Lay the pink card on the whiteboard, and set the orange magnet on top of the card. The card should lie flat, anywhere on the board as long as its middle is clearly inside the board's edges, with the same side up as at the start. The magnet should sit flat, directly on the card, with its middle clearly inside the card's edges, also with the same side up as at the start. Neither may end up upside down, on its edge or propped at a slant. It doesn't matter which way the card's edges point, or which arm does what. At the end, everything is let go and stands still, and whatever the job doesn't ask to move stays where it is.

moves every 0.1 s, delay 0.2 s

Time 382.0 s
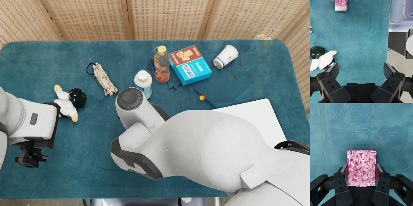C570 R484716300501600498498498400050e535570239 L429648277500600498497498400085e428563160

R553477501
R536489499
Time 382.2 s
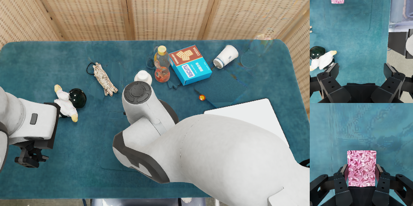C570 R489708301500600498498498400050e538566233 L429648277500600498497498400085e428563160

R534496499
R535498501
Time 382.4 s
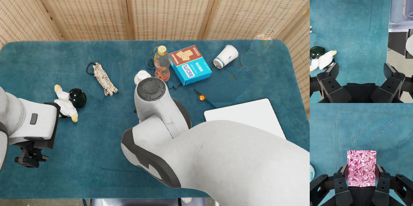C570 R500703302501600499498499400050e542562227 L429648277500600498497498400085e428563160

R541498503
R533498504
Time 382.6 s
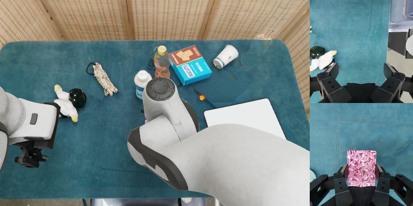C570 R505702301501600498498499400050e543561225 L429648277500600498497498400085e428563160

R536498505
R538498505
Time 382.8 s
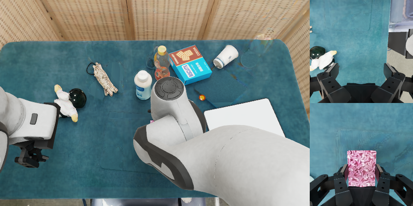C570 R510702301501600498498498400050e544561224 L429648277500600498497498400085e428563160

R543498506
R533499506
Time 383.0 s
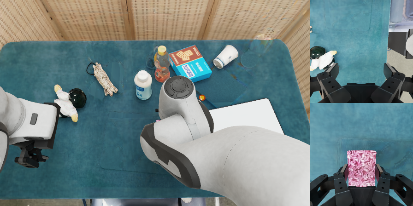C570 R516702301501600497498497400050e546560223 L429648277500600498497498400085e428563160

R535499507
R536499507
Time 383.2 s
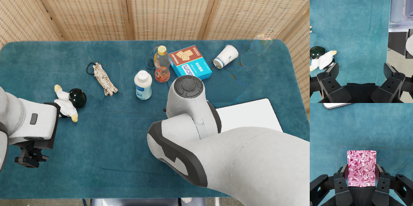C570 R522702301501600497498497400050e547560222 L429648277500600498497498400085e428563160

R542499507
R533499507503501501490
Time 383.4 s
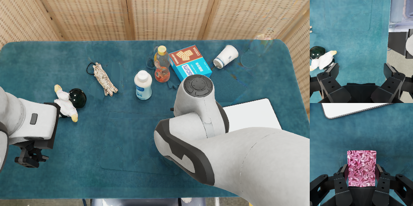C570 R527702302501600497498497400050e548559221 L429648277500600498497498400085e428563160

R536499507503501501490
R537499507503500500490
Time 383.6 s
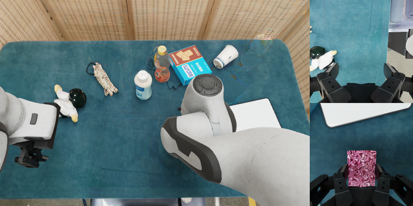C570 R533702302501600497498497400050e549559221 L429648277500600498497498400085e428563160

R543499508503500500490
R533499507503500500490
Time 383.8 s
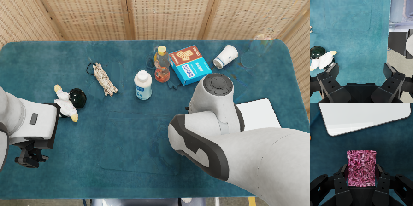C570 R538701302501600497498497400050e550559220 L429648277500600498497498400085e428563160

R536500508503500500490
R538500508503500500490
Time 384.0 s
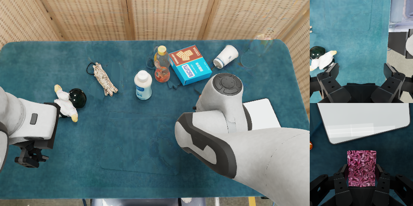C570 R543701302501600497498497400050e551559220 L429648277500600498497498400085e428563160

R543501508503500500490
R534501508503500500490
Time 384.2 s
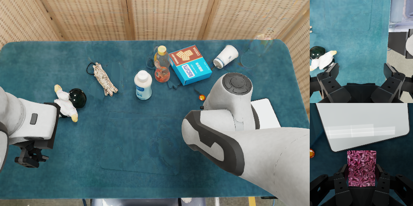C570 R548701303501600497498497400050e552559220 L429648277500600498497498400085e428563160

R536503508
R537506509
